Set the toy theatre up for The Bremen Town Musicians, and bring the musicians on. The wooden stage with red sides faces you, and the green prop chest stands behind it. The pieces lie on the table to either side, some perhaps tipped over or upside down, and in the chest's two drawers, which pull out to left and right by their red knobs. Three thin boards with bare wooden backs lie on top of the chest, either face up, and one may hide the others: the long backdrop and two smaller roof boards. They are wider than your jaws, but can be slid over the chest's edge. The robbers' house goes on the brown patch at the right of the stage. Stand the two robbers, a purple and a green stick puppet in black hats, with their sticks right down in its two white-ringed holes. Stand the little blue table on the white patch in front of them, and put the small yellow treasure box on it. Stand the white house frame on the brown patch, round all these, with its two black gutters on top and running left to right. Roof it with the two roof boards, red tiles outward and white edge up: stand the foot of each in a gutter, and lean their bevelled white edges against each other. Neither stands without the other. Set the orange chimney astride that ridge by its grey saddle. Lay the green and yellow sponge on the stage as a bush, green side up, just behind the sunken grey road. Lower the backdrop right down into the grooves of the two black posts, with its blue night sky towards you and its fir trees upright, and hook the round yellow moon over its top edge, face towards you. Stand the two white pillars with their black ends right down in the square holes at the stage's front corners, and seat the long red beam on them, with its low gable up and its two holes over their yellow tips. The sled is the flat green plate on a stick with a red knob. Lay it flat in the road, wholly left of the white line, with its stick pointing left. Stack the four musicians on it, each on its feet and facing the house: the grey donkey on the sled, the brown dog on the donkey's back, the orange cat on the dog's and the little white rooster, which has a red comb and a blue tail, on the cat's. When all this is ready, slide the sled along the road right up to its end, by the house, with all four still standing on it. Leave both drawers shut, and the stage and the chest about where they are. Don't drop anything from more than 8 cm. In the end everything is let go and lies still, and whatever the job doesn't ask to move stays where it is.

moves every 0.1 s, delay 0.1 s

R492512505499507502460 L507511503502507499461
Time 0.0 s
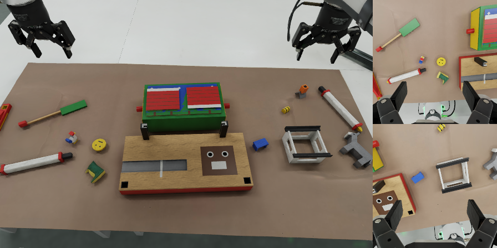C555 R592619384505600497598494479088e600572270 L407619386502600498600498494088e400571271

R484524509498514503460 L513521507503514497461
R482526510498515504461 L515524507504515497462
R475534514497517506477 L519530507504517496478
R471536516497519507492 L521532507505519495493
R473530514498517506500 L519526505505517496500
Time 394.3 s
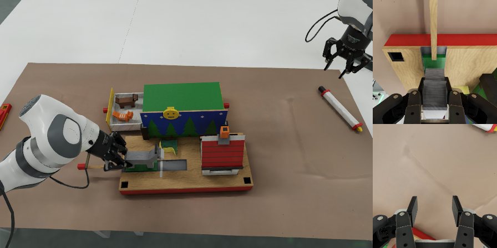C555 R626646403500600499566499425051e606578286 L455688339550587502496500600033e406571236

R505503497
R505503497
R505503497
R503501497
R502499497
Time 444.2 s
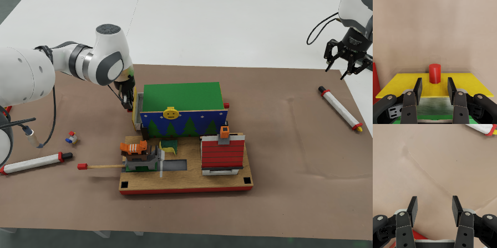C555 R628646403501600500568499427051e606578285 L446693404499600501494499600044e405584299

L517501501
L515501501
L514501501
L515501501
L516501501
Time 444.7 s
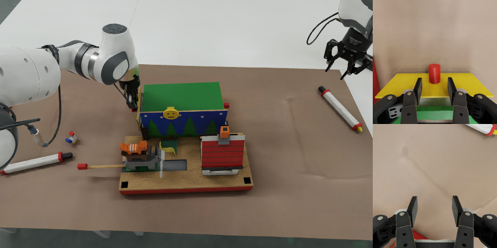C555 R628646403501600500568499427051e606578285 L450693405500600501494499600044e406585300

L517501501
L514501500
L511501500
L508501500
L506501500
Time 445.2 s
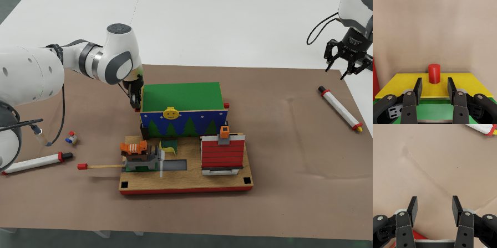C555 R628646403501600500568499427051e606578285 L453693405500600501494499600044e407586301

L506501499
L506501499
L506501499
L505501500
L503501500
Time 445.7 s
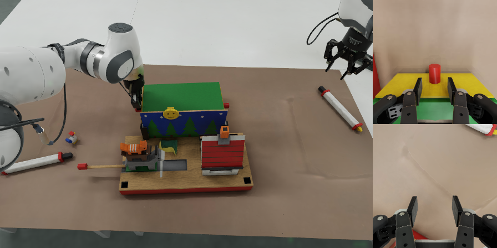C555 R628646403501600500568499427051e606578285 L454693405499600500494500600044e407587302

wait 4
L492492498
L484484497
L479469497
L474455495
L473445493
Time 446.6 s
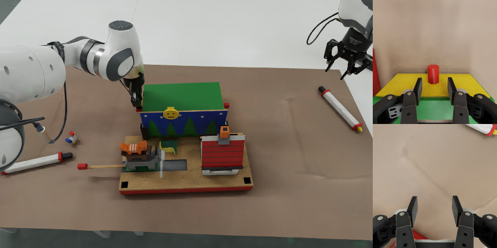C555 R628646403501600500568499427051e606578285 L453691406499600499493501600044e407586302

L474440491
L469458482501495496500
L463479474502489495500
L462496471502487495500
L457507466502484495500
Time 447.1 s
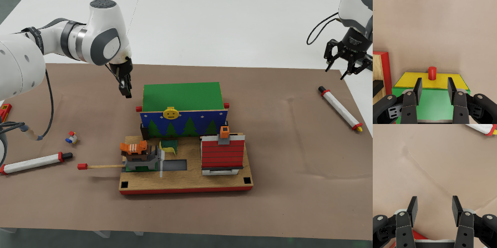C555 R628646403501600500568499427051e606578285 L444676405500600500488500599044e405581294

L456510463504481494500
L460508465504481495500
L457507463505480495500
L456505461505479495500
L461504464505481496500
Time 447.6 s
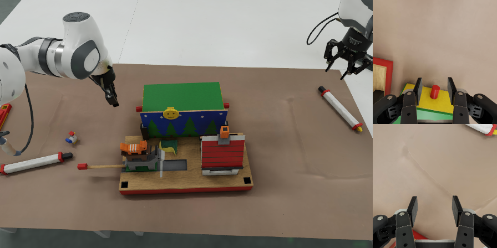C555 R628646403501600500568499427051e606578285 L432680398505600502468499595044e402576285

L458505463505480496500
L457505463505479495500
L461504466505481496500
L458505464506480496500
L458505463506478496500
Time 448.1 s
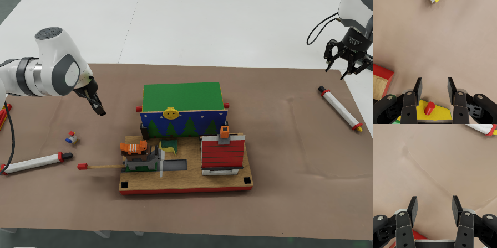C555 R628646403501600500568499427051e606578285 L419684390508599507448499585044e401573275

L462504466506480496500
L459505464506479496500
L457505463506478495500
L461504466506480496500
L459504465506480496500
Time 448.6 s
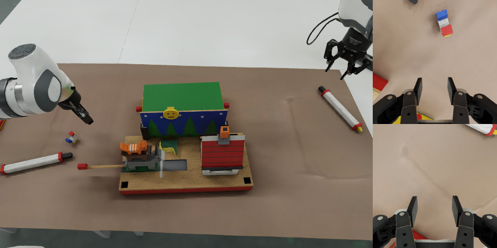C555 R628646403501600500568499427051e606578285 L406687382511599512429499571044e400571267

L461503466506480496500
L464503467505481497500
L471501472505485498500
L478504477505488498500
L483506482505490498500
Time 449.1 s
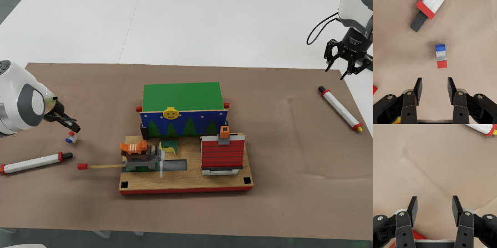C555 R628646403501600500568499427051e606578285 L395691374512598517417500556044e400570261

L484509484504491499500
L485509485504492499500
L485508487503492499500
L486507488503493499500
L486507489503493499500
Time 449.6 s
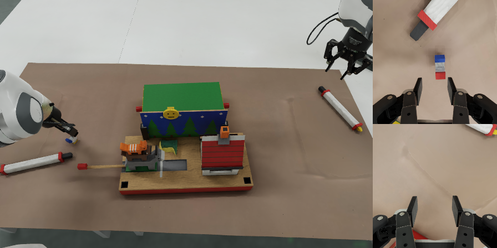C555 R628646403501600500568499427051e606578285 L392694372512597520414500550044e400570260

L486508490503494499500
L486508491503494499500
L487506492503495499500
L489505493503496500500
L490504494502497500500
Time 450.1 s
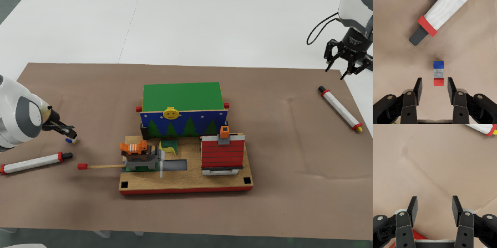C555 R628646403501600500568499427051e606578285 L391696371512597521412501547044e400570260

L490503494502497500500
L491503494502497500500
L491503494502497500500
L492502494
L494501495
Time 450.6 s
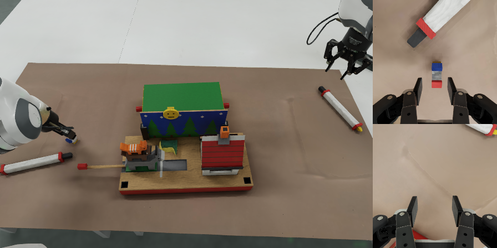C555 R628646403501600500568499427051e606578285 L389697370512597522411501545044e400570260

L497499497
L499497498
L500496499
L501496499
L501496499
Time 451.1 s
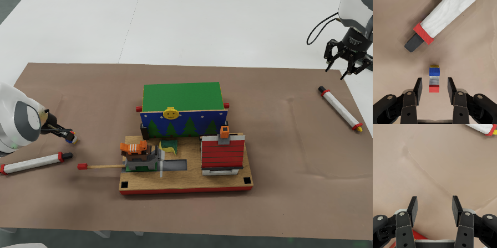C555 R628646403501600500568499427051e606578285 L388698370511597523410500544044e400570260

L501496499
L501497499
L501499498
L501500498
L501501498
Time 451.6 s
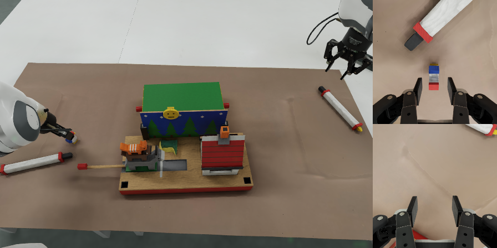C555 R628646403501600500568499427051e606578285 L388697370511597524410499544044e400570259

hold
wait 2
L502507502
L503514503500501500500
L503518505
L503517506
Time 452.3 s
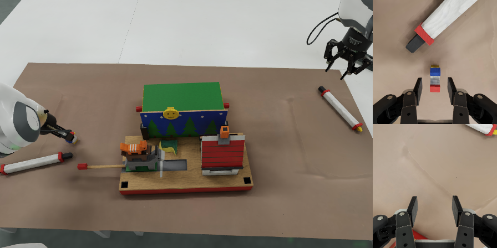C555 R628646403501600500568499427051e606578285 L388697369512597523410500545044e400570259

L502519509
L502519511
L502520511
L503520512
L503520512
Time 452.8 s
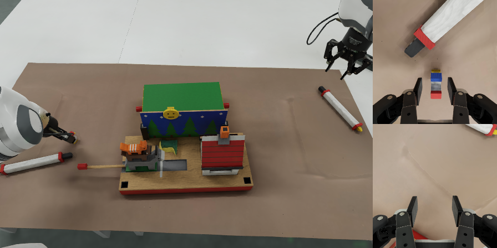C555 R628646403501600500568499427051e606578285 L388701368512597523411500545044e400570261

L504520512
L504517512
L504514512
L503511511
L503509511
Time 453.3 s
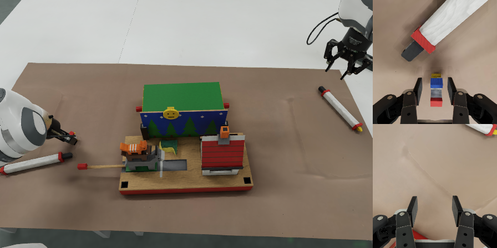C555 R628646403501600500568499427051e606578285 L389704369511597523411500545044e399570265

L503509511
L503508510
L502507509
L500504506
L499501504
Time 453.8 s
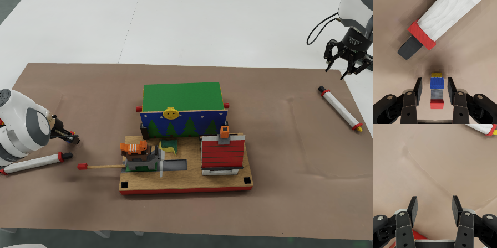C555 R628646403501600500568499427051e606578285 L390706371511597523411499545044e399571268

L499498501
L499497499
L499497497
L499497497
L499497497
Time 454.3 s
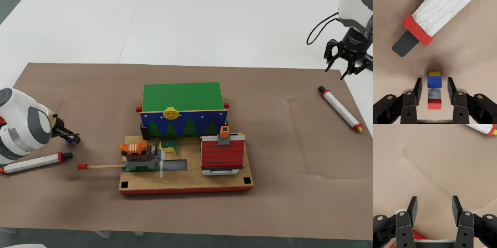C555 R628646403501600500568499427051e606578285 L390707372511597523411500545044e398571270

L500497497
L501497497
L501497497
L501497497
L501498497500501500460
L501498497500501500460
L501499496499501500460
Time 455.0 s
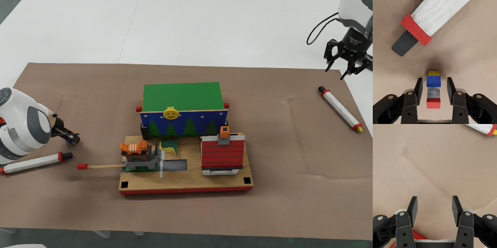C555 R628646403501600500568499427051e606578285 L389706373511597524411499545035e398571269

L500500496499501499474
L500500496499501499483
L500500498500501500483
L500500499500500500483
hold
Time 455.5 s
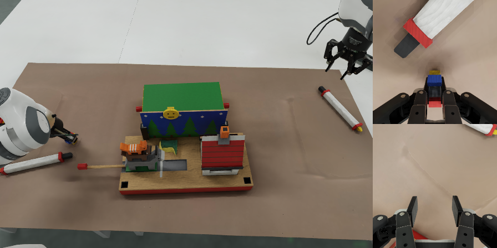C555 R628646403501600500568499427051e606578285 L389706372512597523411500546018e398571268

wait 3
L502485501500501500490
L503469500
L511450497500507500490
L518435494500513501490
L523428491500517501490
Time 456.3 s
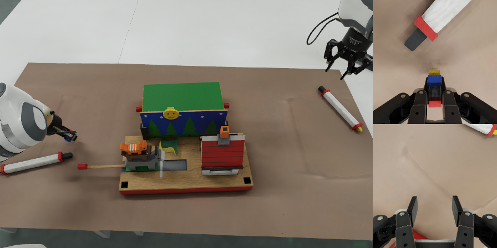C555 R628646403501600500568499427051e606578285 L392699371514597522413502549018e400570262

L525426488501519502490
L526429487501520503490
L525432487501521503490
L525434488500522504490
L526436489500522504490
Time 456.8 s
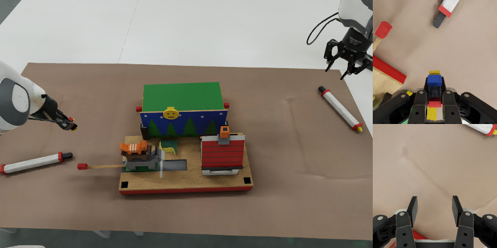C555 R628646403501600500568499427051e606578285 L404672365521596519427502569018e404570241

L531443487500522504490
L537450486500523504490
L539469485500520504490
L538484485500517504490
L537496485500515504490
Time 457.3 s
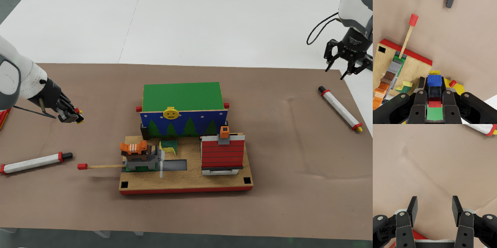C555 R628646403501600500568499427051e606578285 L420652358526596514449501586018e404573230

L537501485499514504490
L538502485500514503490
L540502485500513502490
L527502490500509501490
L527502489500509501490
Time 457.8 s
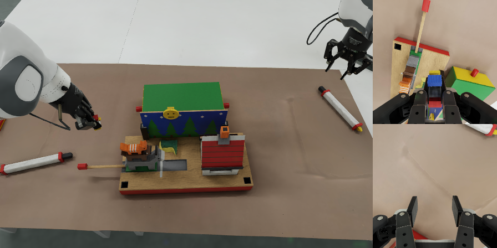C555 R628646403501600500568499427051e606578285 L436652351526596508467501594018e403573227

L529502488500510501490
L536502485501511501490
L527501489501508501490
L528501489501508501490
L526501490501508501490
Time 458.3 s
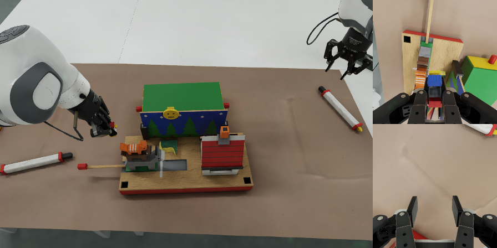C555 R628646403501600500568499427051e606578285 L449652345527596505480501598018e402574226

L527501490500509501490
L525501491500508501490
L519501495500506501490
L513504499500504501490
L509507501
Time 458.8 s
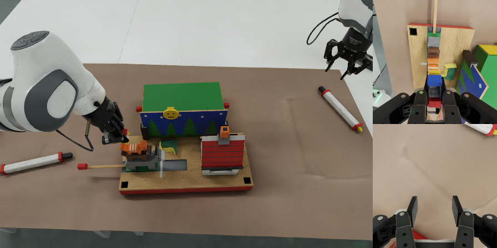C555 R628646403501600500568499427051e606578285 L458652340527596502490500599018e401574225

L507509503500502501490
L506511504
L506513504
L506514505501501500490
L507514507
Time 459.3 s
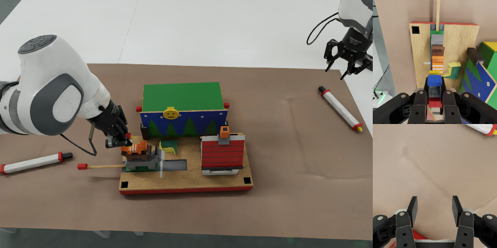C555 R628646403501600500568499427051e606578285 L460654338526597501493501600018e402574225

L506513508
L504510509
L503508510
L503506510
L503506511
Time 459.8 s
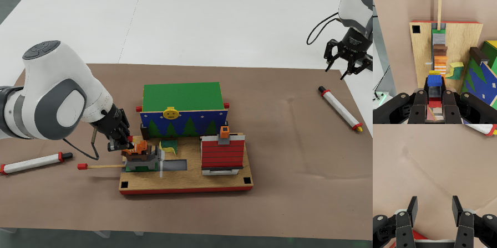C555 R628646403501600500568499427051e606578285 L461656337526596501494501600018e402574225

L503506510
L502506509
L502505507
L501503505
L500501504
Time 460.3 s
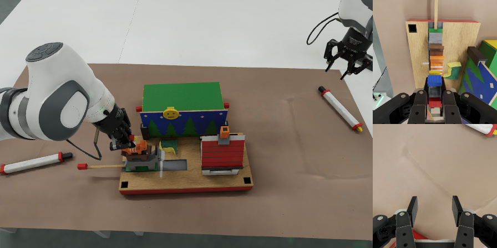C555 R628646403501600500568499427051e606578285 L462658339526596502494499600018e402574226

L500499502
L500497502
L500496501
L499496501
L499498500
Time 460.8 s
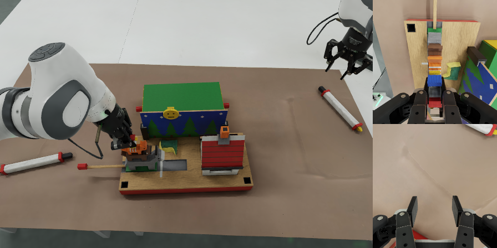C555 R628646403501600500568499427051e606578285 L462658339527596502493500600018e402573227

L498499499
L498500499
L498500499
L498500499
L499500498
L499500498
hold
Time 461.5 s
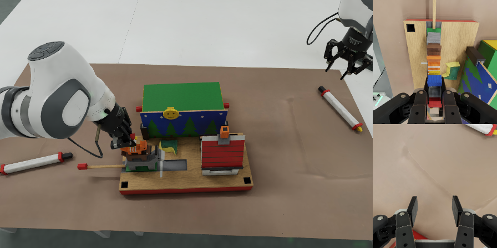C555 R628646403501600500568499427051e606578285 L462658340527596502493500600018e402573227

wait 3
L499502500
L499505500500501501490
L499508500
L499511500
L499513500
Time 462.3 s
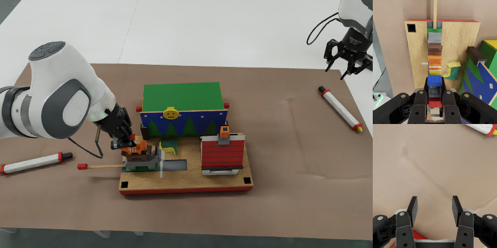C555 R628646403501600500568499427051e606578285 L462658339526596502494500600018e402573227

L498512500
L498510501
L498508502
L498507502
L498506502
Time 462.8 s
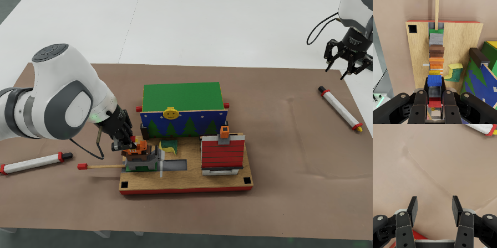C555 R628646403501600500568499427051e606578285 L462659339526597500494501600018e403573228

L499506503
L499504502
L500502502
hold
hold
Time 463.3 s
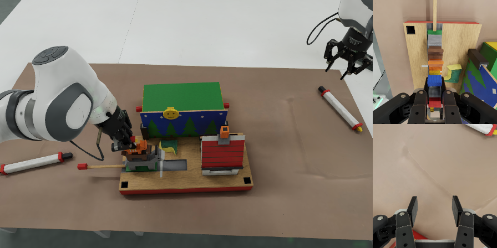C555 R628646403501600500568499427051e606578285 L462661339526597502494500600018e403573228

hold
L500502499
L500502499
L500502499
L500502499
L500502499
L500502499
L500502499499500500535
L500502499499500500535
L500502499499500500535
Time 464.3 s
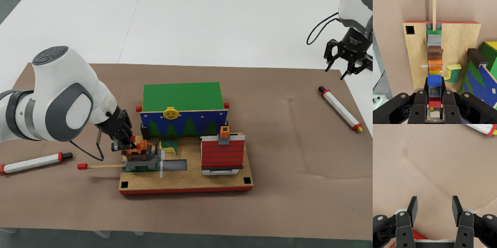C555 R628646403501600500568499427051e606578285 L462661339526597502494500600024e403573228

L501499500500500499524
L503494502501500499512
L503492501
L503492501
L503493500
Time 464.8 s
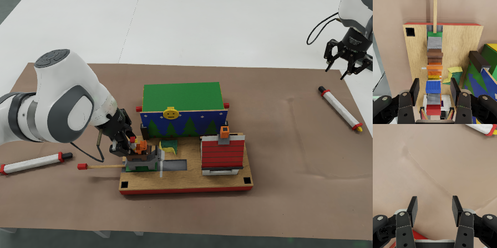C555 R628646403501600500568499427051e606578285 L461663339525597501494500600053e403573229

L502494500
L501496499
L500497498
L500498497
L497491497
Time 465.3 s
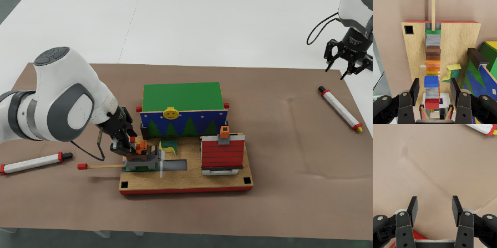C555 R628646403501600500568499427051e606578285 L462661340526597502495499600053e403573229

L495483497
L492472497
L489463496
L487458496
L484457496
L481458497501500503500
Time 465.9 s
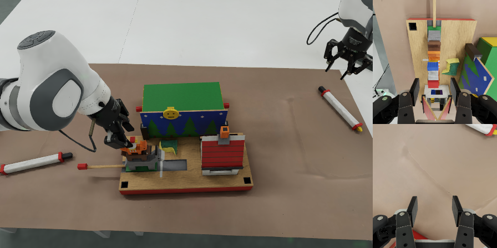C555 R628646403501600500568499427051e606578285 L461650339529596501495500600053e401574226

L479459498500499504500
L468479499500498503500
L458498500500497501500
L449515500501497500500
L456519498
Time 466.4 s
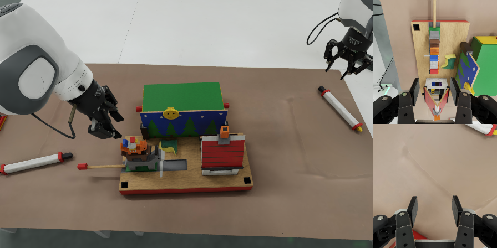C555 R628646403501600500568499427051e606578285 L455639339531595502494500600053e400575223

L455522496501498500500
L455523496502497499500
L450524496503497498500
L459520497503497499500
L459521497503497499500
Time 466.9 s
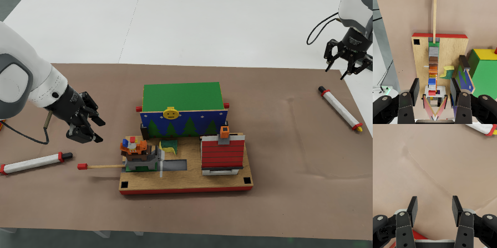C555 R628646403501600500568499427051e606578285 L441645339535594501493502600053e399576220

L459521497504497499500
L453524497504497498500
L461520497503497499500
L459520497503497498500
L458521497503497498500
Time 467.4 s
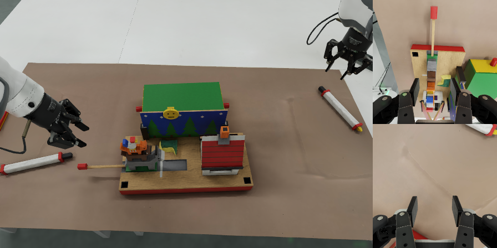C555 R628646403501600500568499427051e606578285 L428652339540592503490501600053e398577218

L453523497503497498500
L462519497503497499500
L460520497503497499500
L459521497503497499500
L453524497502497499500
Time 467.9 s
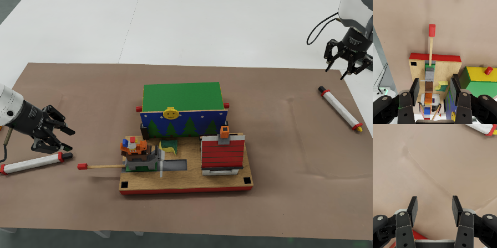C555 R628646403501600500568499427051e606578285 L416657339545589506488500599053e397577218

L460521497
L458523498501498500500
L456525499501498500500
L450529500500498499500
L458526500
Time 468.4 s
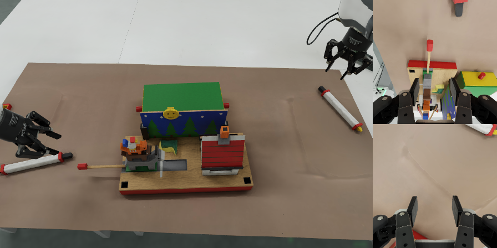C555 R628646403501600500568499427051e606578285 L404662339551586510485497599053e397577218

L456527500499498500500
L454528500499498500500
L448529500499498500500
L457524499
L455524500498499500500
